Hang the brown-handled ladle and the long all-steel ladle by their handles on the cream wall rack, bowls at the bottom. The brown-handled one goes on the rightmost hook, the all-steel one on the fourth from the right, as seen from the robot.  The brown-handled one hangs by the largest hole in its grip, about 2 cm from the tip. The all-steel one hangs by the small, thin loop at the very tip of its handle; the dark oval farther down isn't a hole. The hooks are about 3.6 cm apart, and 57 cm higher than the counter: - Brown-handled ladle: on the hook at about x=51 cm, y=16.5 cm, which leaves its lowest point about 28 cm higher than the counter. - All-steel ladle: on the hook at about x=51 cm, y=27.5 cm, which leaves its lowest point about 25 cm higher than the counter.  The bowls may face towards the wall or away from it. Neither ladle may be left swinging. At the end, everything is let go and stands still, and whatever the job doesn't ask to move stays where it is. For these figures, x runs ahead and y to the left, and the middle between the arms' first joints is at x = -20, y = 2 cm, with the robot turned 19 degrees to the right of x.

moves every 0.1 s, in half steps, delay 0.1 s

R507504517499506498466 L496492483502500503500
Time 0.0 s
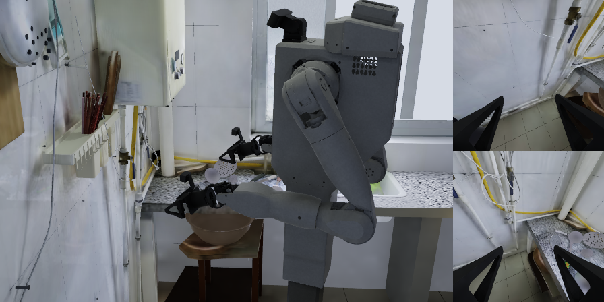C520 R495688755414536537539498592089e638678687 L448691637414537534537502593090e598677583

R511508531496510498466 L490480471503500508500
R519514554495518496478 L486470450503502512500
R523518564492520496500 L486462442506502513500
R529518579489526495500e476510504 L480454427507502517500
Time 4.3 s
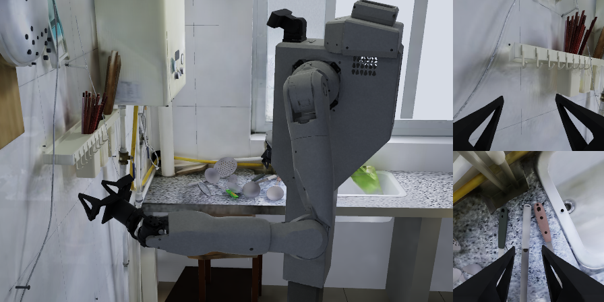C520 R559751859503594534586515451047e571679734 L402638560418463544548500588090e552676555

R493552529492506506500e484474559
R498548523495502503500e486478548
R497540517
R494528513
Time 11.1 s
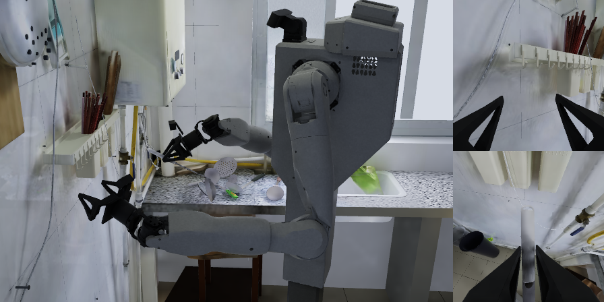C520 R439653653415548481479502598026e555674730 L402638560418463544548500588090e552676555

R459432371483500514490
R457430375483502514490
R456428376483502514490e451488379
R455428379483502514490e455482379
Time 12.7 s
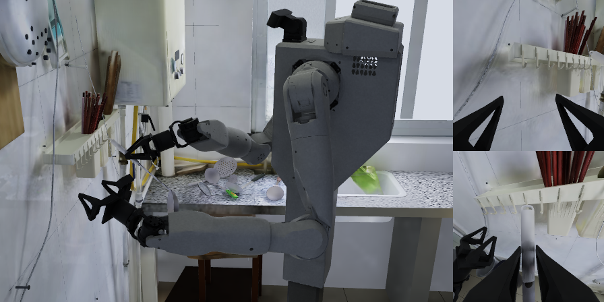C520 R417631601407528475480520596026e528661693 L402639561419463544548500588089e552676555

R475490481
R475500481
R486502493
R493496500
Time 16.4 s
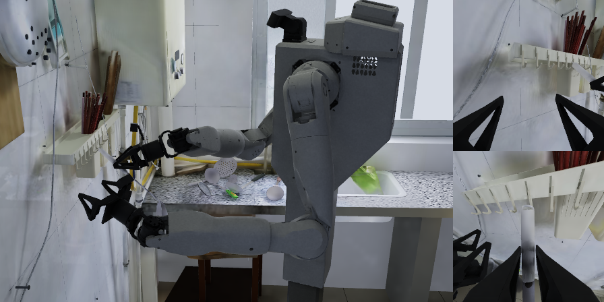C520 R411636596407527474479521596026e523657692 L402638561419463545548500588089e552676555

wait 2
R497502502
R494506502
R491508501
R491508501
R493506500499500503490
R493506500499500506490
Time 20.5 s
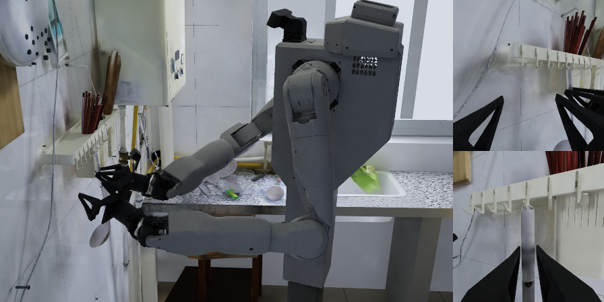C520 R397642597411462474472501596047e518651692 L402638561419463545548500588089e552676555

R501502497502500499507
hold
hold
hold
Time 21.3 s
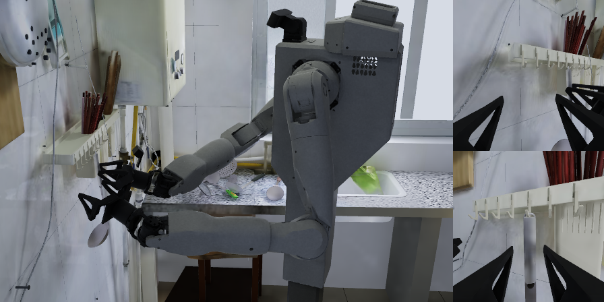C520 R401639597412461474471501596053e519653696 L402638561419463545548500588089e552676555

R565532548503502491500
R573532559506504487500
R581532581506504479500e573560591
R578536599505506475500e589564594
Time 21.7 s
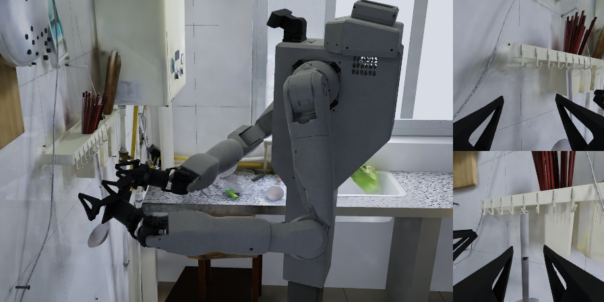C520 R415643606408470473472500596053e527660710 L402638561419463545548500588089e552676555

R578546624504512466500
R576550639506514462500e605552600
R569546651506516462500e615550589
R563540660504518463500e620546579
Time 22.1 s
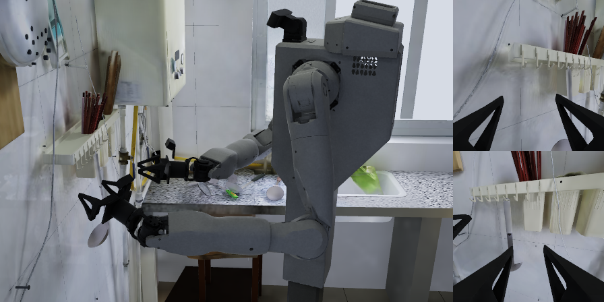C520 R427648629402490480480502598053e544669727 L402638561419463545548500588089e552676555

R562550654506518462500
R556550645503518464500
R547538642502518470500e605528535
R540532646502520474500e610532518
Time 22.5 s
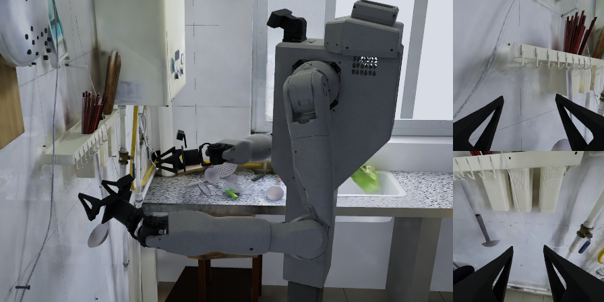C520 R436656658401513493493502600053e563675738 L402638561419463545548500588089e552676555

R547538649501520473500e615530510
R554550649500520471500e612522517
R549554652499520474500
R541544648500522478500
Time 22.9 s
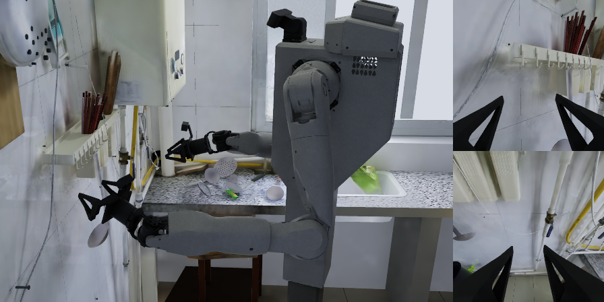C520 R443660688404528507508503600053e580678741 L402638561419463545548500588089e552676555

R538536640499520481500e580508502
R537532639499520484500e581514484
R545542639496522483500e582512482
R548552636495522482500
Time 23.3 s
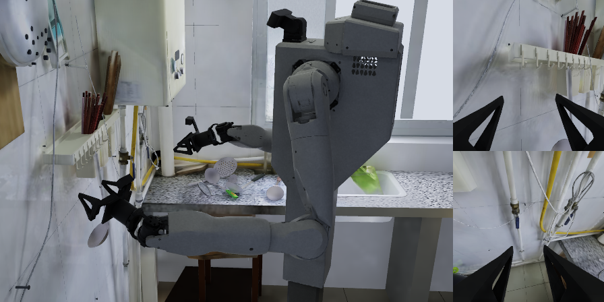C520 R449665717410538521524502597053e593679744 L402638561419463545548500588089e552676555

R544548631494522484500
R543542633497522488500e555498499
R543538637498524489500e551502490
R548546629494524487500
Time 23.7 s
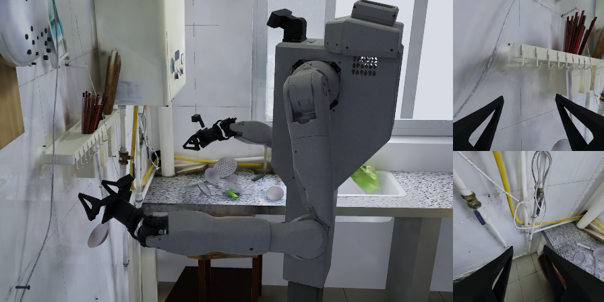C520 R457670746418545535540502592053e604678745 L402638561419463545548500588089e552676555

R551554620494522487500
R553550626495524489500
R558548634497526488500e535498491
R559548631495526489500e529502483
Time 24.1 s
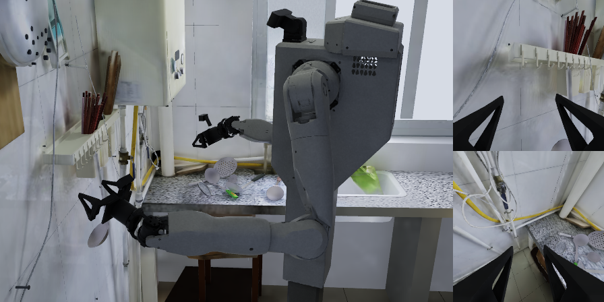C520 R467678772428552546555502584053e611678745 L402638561419463545548500588089e552676555

R562554618492524491500
R564558614492524491500
R569558615492526491500
R573554620492528491500e514504486
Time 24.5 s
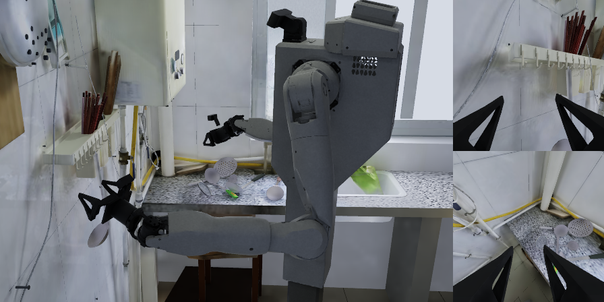C520 R479688795440558555569503572053e615678743 L402638561419463545548500588089e552676555

R576554618492530491500e508506483
R578560609490530492500
R578564599490528492500
R585564602490528492500
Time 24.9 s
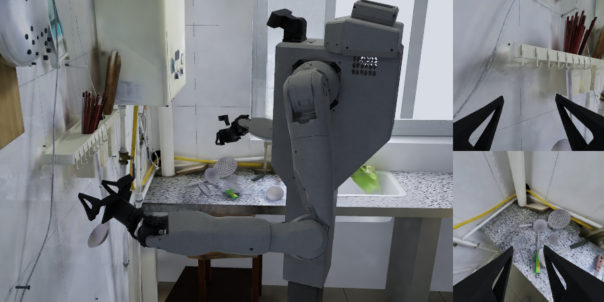C520 R494697819455564562582503557053e617678742 L402638561419463545548500588089e552676555

R592562602490530492500
R597562599488532493500e490508485
R599566588487532494500e486512478
R600572578484532494500
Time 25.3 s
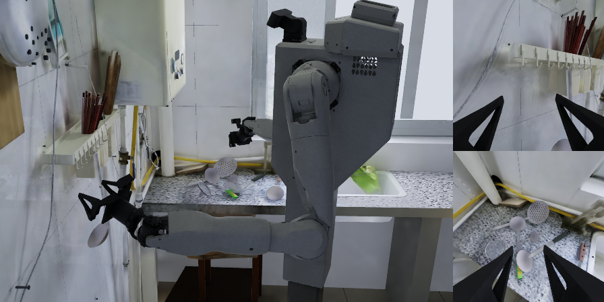C520 R514708840472570566593503536053e617678741 L402638561419463545548500588089e552676555

R603572568484532494500
R609568562484532494500
R617570552482532495500
R619572541482532495500e483510482
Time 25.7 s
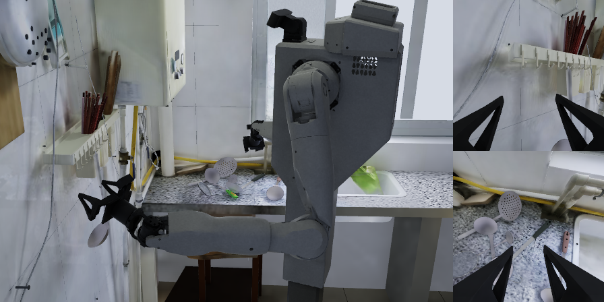C520 R536721853490577563599501515053e615680739 L402638561419463545548500588089e552676555

R608570524482532498500e477512477
R599570511482530498500
R582564500483524499500
R577556499483522499500
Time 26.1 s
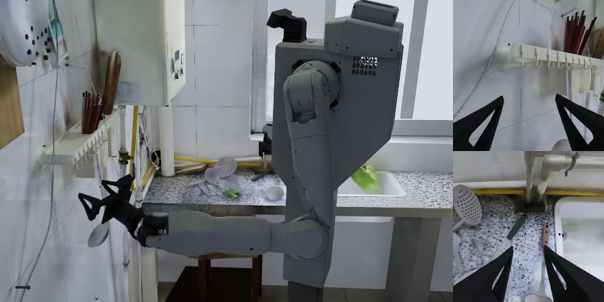C520 R557734857503584554600500494053e612681736 L402638561419463545548500588089e552676555

R565546497486522500500e477508487
R554540495488520501500e472508487
R531534489489514502500
R521530488489510502500
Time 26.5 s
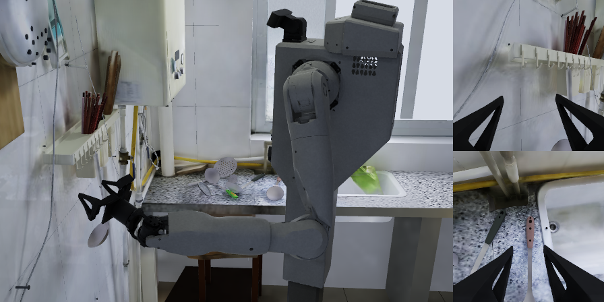C520 R569741857510588546598499480053e609682734 L402638561419463545548500588089e552676555

R514516496494506502500
R507504500
hold
hold
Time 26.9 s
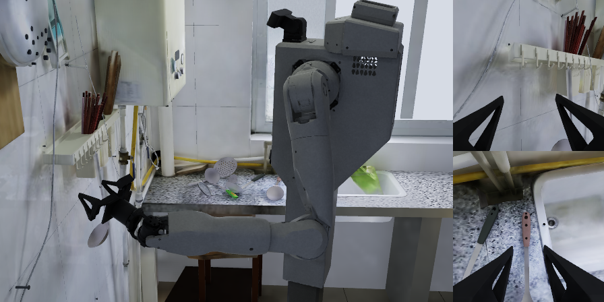C520 R570744856511589543598499478053e607682734 L402638561419463545548500588089e552676555

hold
R497516499494500502500
R494532499488500501500
R491550501484500501500
R490556507483500504500
R492554513488500503500
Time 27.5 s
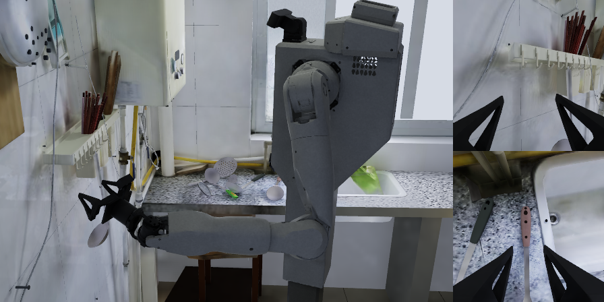C520 R570753855509593534597499477053e605681738 L402638561419463545548500588089e552676555

R496552515491500501500
R499542513
R503534515
R503524512
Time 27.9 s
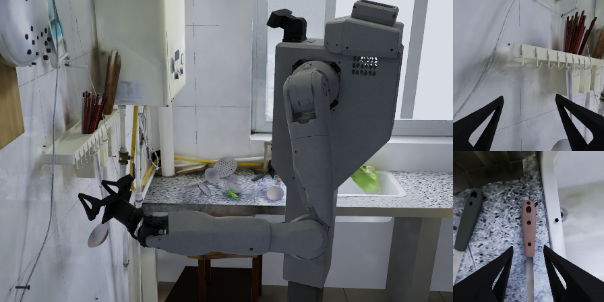C520 R569762857508595530597499478053e602679743 L402638561419463545548500588089e552676555

R502518511
R500514507
R500510507
R501504504
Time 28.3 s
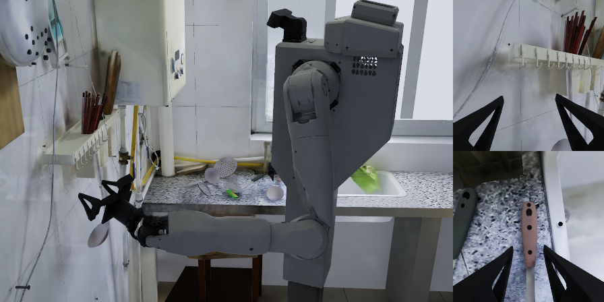C520 R569765858508595530597499478053e601678746 L402638561419463545548500588089e552676555

R501500504
hold
hold
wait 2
R498500501500500500460
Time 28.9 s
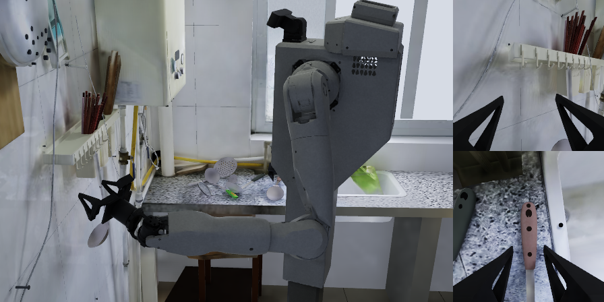C520 R569765859508595530597499478053e601678746 L402638561419463545548500588089e552676555

R498500501500500500460
R500500500500500500460
R500500500500500500481
R502500499500500500482
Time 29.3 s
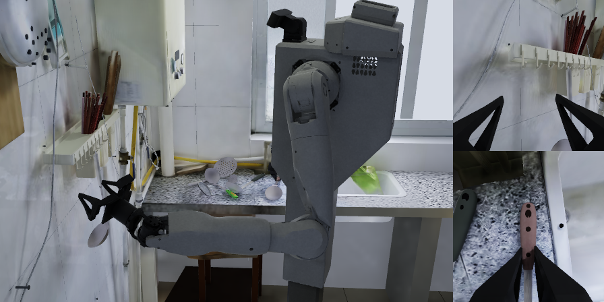C520 R569765859508595530597499478019e601678746 L402638561419463545548500588089e552676555

R500500500500500500482
R500500500500500500482
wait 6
R500484500
R500466500
R494442499503496501490
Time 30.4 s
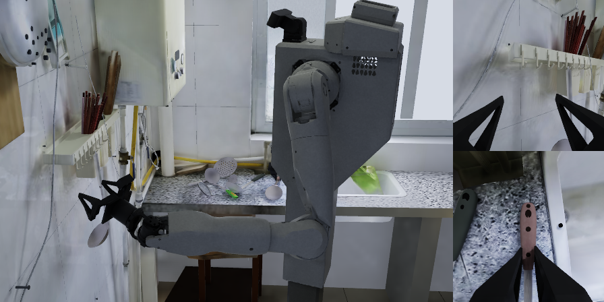C520 R569763859509595530598498478019e601678745 L402638561419463545548500588089e552676555

R493430497506494501490
R488414496512492499490
R483402492514490500490
R464388483520482501490
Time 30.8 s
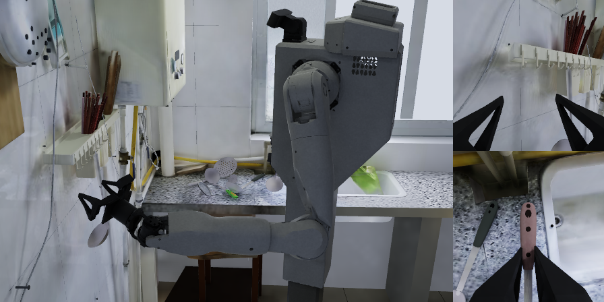C520 R567745859508592538599499483019e606680740 L402638561419463545548500588089e552676555

R452382475523476502490
R440384468524472501490
R427392460523470499490
R415402451520468501490
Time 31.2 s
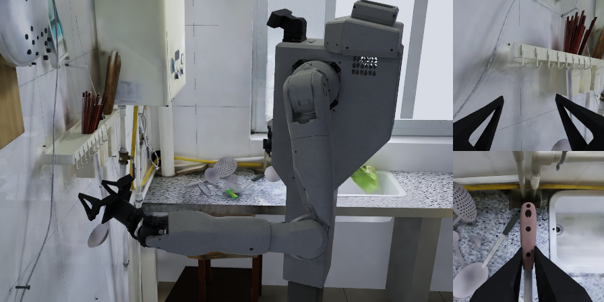C520 R555723854499585552600501501019e612682734 L402638561419463545548500588089e552676555

R408410448518466502490
R402418443517466503490
R400426440514466503490
R398430438513468501490e518490519
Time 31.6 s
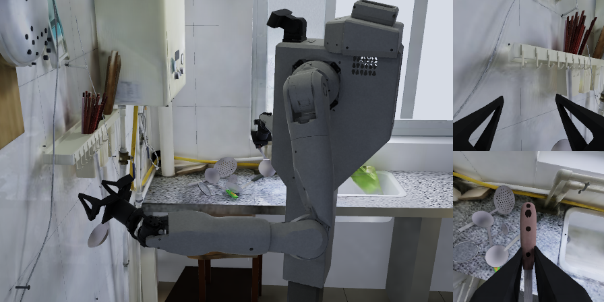C520 R535708842484580558597502525019e616681732 L402638561419463545548500588089e552676555

R397432436511468502490e516488528
R398434431509466503490
R401438427509466503490
R403444420509466503490
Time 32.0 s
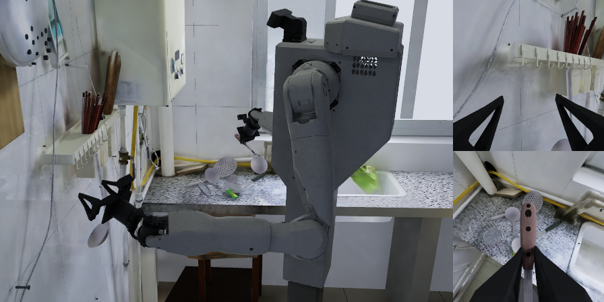C520 R514697827469576557588500547019e618680736 L402638561419463545548500588089e552676555

R399444414509464506490e504482543
R406444409508464504490e508478552
R414444411509464503490
R419444407511464505490
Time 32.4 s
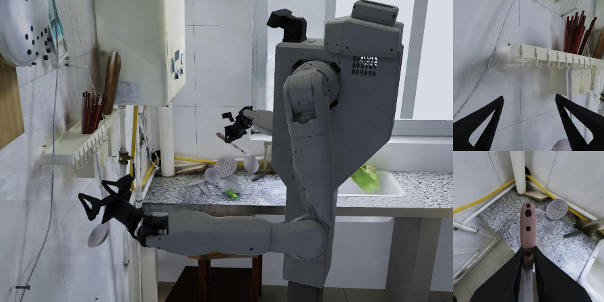C520 R495689807454573550573499568019e618677743 L402638561419463545548500588089e552676555

R419448400509464506490
R425456391508464504490e490472560
R427456390508464504490e485468568
R431452390509464506490
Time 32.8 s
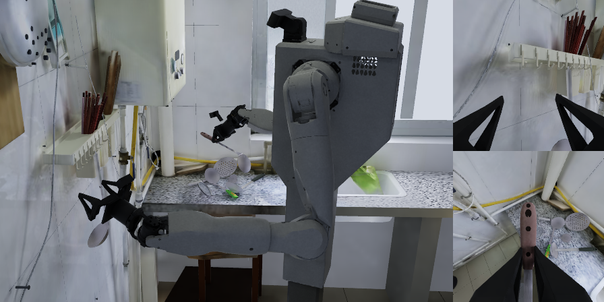C520 R480683784440570539553498585019e615674750 L402638561419463545548500588089e552676555

R434450390509466506490
R438454385507470507490e457482541
R439460377506470508490e453482541
R443460379507472510490
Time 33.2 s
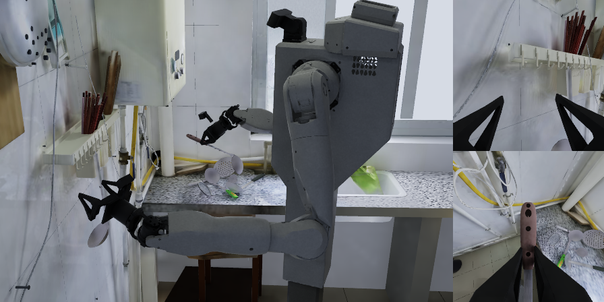C520 R468677757430567525531496595019e608671757 L402638561419463545548500588089e552676555

R447456391508476512490
R448460376505478511490e438504498
R452466364502478511490e435506493
R454464367503480512490
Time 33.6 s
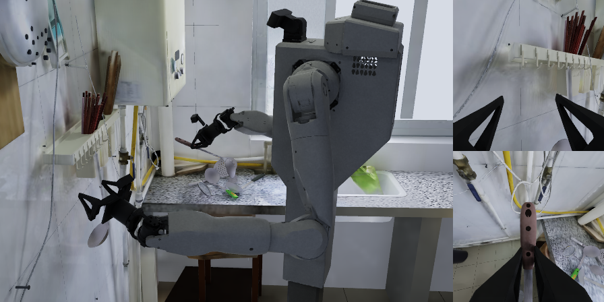C520 R459673733424563516515493599019e598672758 L402638561419463545548500588089e552676555

R458460372503484515490
R460460368502488518490
R461464362499488517490
R463466359498488518490
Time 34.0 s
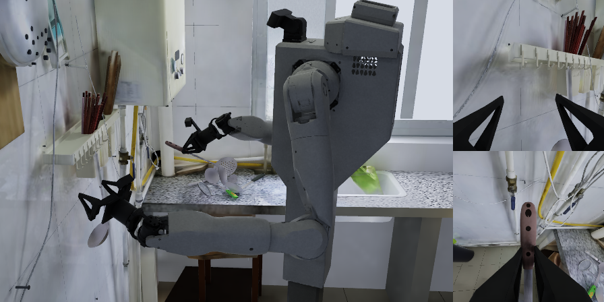C520 R452668707417555509506492600019e587675750 L402638561419463545548500588089e552676555

R462460367499492520490
R459456371498494523490
R456450369498494526490e447524406
R452442374496494529490e449522399
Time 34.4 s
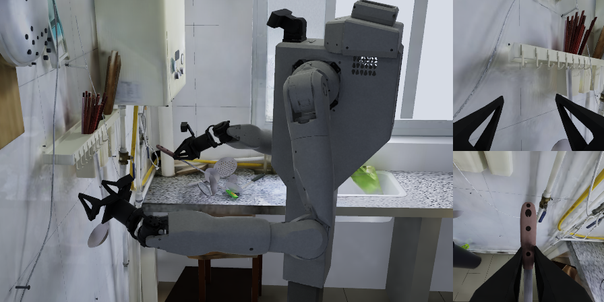C520 R445662681410542505501491600019e576679737 L402638561419463545548500588089e552676555

R450438367494494531490
R449436366492494532490
R443426375493494536490e444502405
R434412397493498540490e444498402
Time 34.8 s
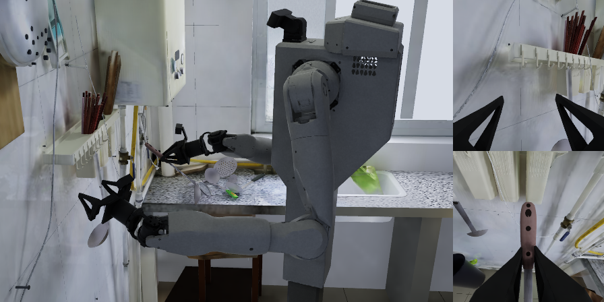C520 R435651656402522499498495600019e565681720 L402638561419463545548500588089e552676555

R433414396491498540490
R437422395491494533490
R437424410494494531490
R440432432493498526490e442474435
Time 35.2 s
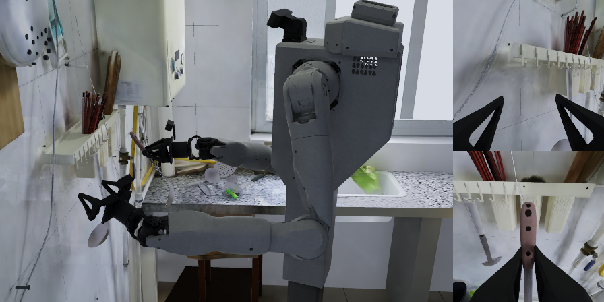C520 R423638637400499496496499600019e554678706 L402638561419463545548500588089e552676555

R442442438494498523490e447474439
R451464444496498515490
R455478451497496509490
R461490473499498506490
